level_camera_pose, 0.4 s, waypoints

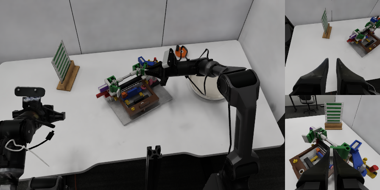R 28 879 724, -92 35 18, 19 0 98, 6. L -290 743 461, 2 69 72, 100 0 -3, 14. Camera 1039, 0 82 57, 100 0 0
R507720431408535518519500598006 L428686365502569572600500497014

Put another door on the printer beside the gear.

R508721431408534519520499598000
